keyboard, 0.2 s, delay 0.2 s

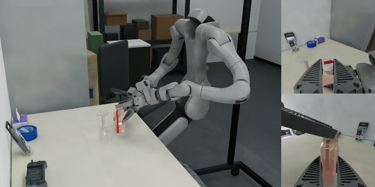R -122 792 1732, -46 30 -84, -88 -1 48, 48. L -119 699 1728, -87 37 33, 36 0 93, 36. Camera 898, 0 34 94, 100 0 0

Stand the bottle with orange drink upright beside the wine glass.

R> x42 L> r6 x36
